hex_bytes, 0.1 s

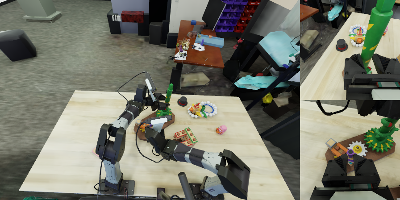R 24 738 382, -19 49 85, 97 -1 23, 16. L 125 638 510, 91 31 29, 30 2 -95, 30. Camera 865, 2 78 63, 100 -2 0

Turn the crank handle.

800800800800800800DFB8017D8803816803813FFF
